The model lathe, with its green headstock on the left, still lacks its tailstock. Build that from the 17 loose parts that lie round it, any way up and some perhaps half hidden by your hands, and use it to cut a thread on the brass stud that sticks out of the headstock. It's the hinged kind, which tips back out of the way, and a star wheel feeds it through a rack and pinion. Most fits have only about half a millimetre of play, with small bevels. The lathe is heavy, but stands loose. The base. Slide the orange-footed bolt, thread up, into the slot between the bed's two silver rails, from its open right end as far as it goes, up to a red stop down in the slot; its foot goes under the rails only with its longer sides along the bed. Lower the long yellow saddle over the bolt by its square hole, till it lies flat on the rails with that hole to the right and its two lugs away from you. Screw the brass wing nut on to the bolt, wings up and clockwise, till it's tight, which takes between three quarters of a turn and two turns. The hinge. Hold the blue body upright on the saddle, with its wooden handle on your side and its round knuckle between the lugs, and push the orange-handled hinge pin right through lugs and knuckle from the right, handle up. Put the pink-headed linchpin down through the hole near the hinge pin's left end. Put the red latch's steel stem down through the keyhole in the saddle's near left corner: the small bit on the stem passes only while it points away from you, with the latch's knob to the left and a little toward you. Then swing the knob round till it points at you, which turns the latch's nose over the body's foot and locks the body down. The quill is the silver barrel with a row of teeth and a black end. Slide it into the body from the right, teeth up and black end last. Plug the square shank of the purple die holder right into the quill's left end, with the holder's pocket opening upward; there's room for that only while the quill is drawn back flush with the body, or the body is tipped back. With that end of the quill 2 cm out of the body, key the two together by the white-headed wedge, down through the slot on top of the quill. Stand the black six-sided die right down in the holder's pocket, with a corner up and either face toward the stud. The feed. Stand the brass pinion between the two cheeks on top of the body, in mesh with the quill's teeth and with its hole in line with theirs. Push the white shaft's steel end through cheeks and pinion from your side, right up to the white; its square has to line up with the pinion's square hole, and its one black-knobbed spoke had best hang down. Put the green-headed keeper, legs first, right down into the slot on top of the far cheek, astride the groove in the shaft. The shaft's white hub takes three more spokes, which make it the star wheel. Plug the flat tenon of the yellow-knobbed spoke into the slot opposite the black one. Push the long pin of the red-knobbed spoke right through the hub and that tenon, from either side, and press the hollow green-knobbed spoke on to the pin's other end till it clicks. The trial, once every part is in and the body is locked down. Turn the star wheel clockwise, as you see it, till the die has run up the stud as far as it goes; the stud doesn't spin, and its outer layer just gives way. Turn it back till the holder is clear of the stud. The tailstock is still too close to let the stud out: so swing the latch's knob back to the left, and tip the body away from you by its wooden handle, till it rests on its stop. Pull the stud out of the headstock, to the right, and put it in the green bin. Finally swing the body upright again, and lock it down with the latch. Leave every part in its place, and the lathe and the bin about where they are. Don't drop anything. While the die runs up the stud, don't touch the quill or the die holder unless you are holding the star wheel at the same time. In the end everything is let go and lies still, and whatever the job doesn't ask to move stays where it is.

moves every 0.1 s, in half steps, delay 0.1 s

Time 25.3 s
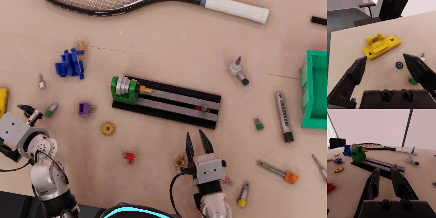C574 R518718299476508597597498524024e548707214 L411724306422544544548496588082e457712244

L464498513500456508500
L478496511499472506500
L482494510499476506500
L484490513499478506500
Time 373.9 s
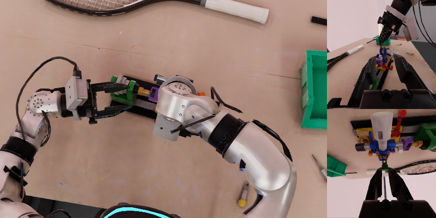C574 R512703319512588546405497531013e542657270 L484699312599497515515498401038e427689263

R502506498498490498490
R501506494500488498490
R500506492498488498490
R502506491498492498490
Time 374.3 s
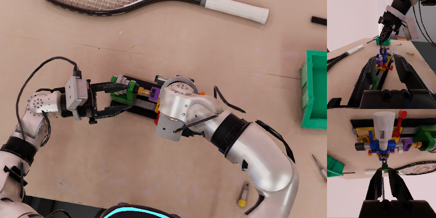C574 R512703319509588547403496526013e543657269 L484699312599497515515498401038e427689263

R503508493
R501508496498500498490
R502508498498504498490
R502508500
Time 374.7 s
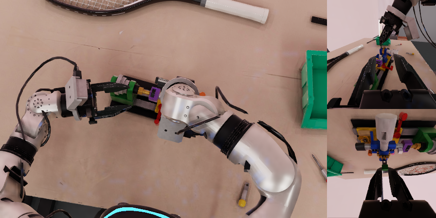C574 R512703319509588547403496525013e543657269 L484699312599497515515498401038e427689263

R502508500498504498490
R502508500
R502508498
R502508498
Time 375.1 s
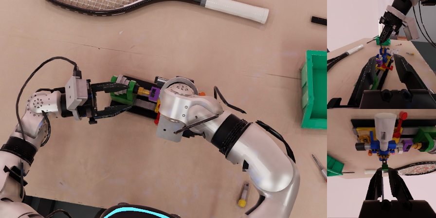C574 R512703319510588547404497526013e543657269 L484699312599497515515498401038e427689263

R502508498
R502508498
R502508498
R502508498
R504508497
R504508497
R502508498
R502508498
R504508497
R502508498
R502504498
R500498500497502496490
R502498498
R502500498
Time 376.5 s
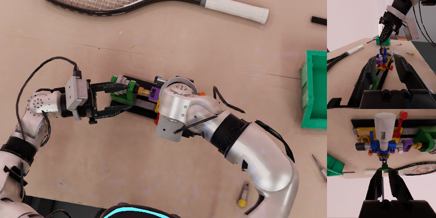C574 R512703319511588546404498527013e543657269 L484699312599497515515498401038e427689263

hold
hold
hold
hold
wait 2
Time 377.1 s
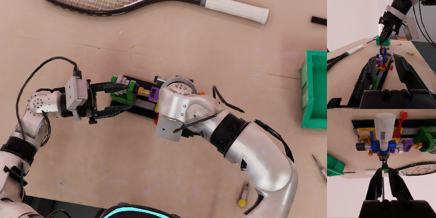C574 R513703319512588546404498527013e542657269 L484699312599497515515498401038e427689263

hold
R500496502
R498496502
R498496502
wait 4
R498500500
hold
R498502502
hold
R500506502
R500510502
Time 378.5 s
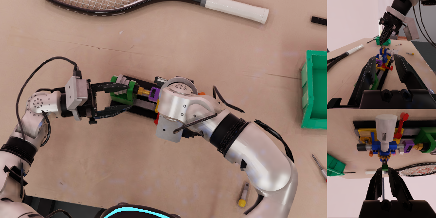C574 R513703318512588545404499527013e542657269 L484699312599497515515498401038e427689263

R500514500
R500516500
R500518498
R500518498
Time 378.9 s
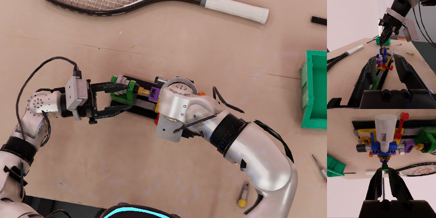C574 R513704319512588545404498528013e542657270 L484699312599497515515498401038e427689263

R500518498
R500518500
R500516500
R500516500
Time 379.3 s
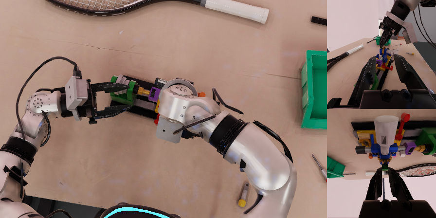C574 R513706319512588545404498528013e542658270 L484699312599497515515498401038e427689263

R500514498
R500512498
R500508498
R500508500
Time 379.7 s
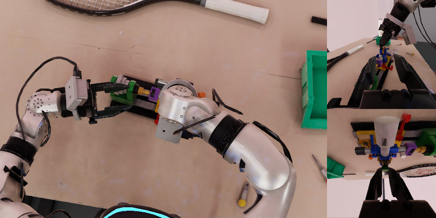C574 R513706319512588545404498528013e542658270 L484699312599497515515498401038e427689263

R500508500
R500508498
R500500500
hold
hold
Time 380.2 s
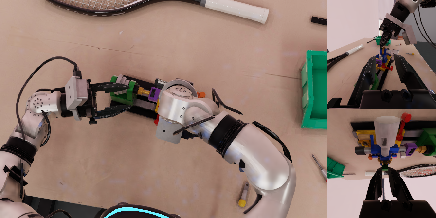C574 R513706319512588546404499527013e542658270 L484699312599497515515498401038e427689263

hold
hold
hold
hold
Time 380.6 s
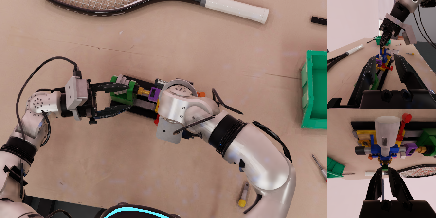C574 R513706319512588545404499527013e542658270 L484699312599497515515498401038e427689263

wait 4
R500500500500502500514
R500500500500502500514
R500500500500502500512
hold
hold
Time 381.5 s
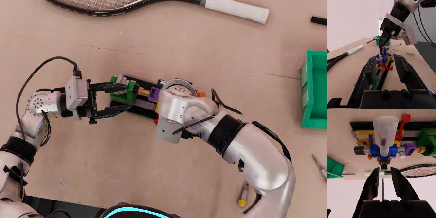C574 R512706319512588546404499527026e542658270 L484699312599497515515498401038e427689263

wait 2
R501490496
R498480490
R494462483
R489446478
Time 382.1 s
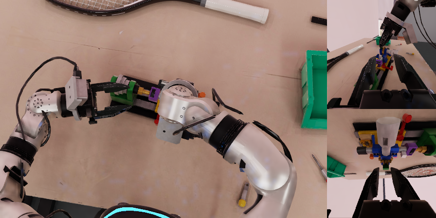C574 R513705318513588545404500529026e543658269 L484699312599497515515498401038e427689263

R497466454494498511511
R503496432486498519511
R503508444487498519507
R505518444487498519500
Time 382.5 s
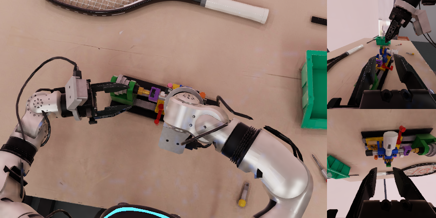C574 R514701310508591541405495530036e549655266 L484699312599497515515498401038e427689263

R513524442488500521500e551504467
R523530434486502523500e557506458
R523534432488500521500
R529536429487502519500
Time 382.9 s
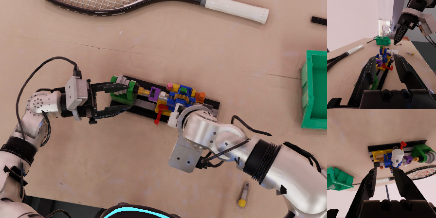C574 R519706299497594533407485533037e558657259 L484699312599497515515498401038e427689263

R529532433491502518500
R531528433493502514500
R534528434494502509500
R536526436493502507500
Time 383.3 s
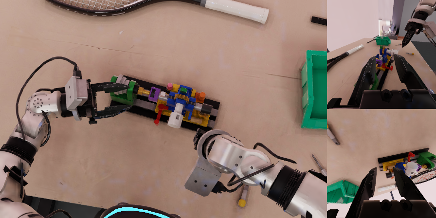C574 R526711288490595528410479538037e567658249 L484699312599497515515498401038e427689263

R538526435495502503500
R540526433494500499500
R538526433495498497500
R539528431492494491500
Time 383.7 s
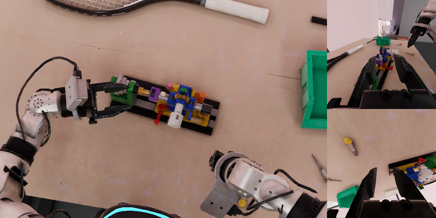C574 R533714279490596526411479542037e571657239 L484699312599497515515498401038e427689263

R537526431492492489500
R532524436492492489500
R524520448492494491500
R516520456492490491500
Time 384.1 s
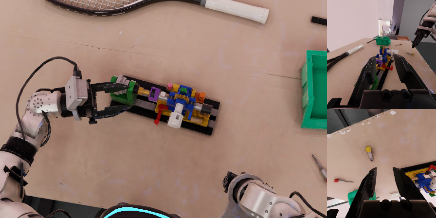C574 R540717269495597524410486541037e572655230 L484699312599497515515498401038e427689263

R514520460490490490500
R513518465490490490500
R512516469490492492500
R511514471491492494500
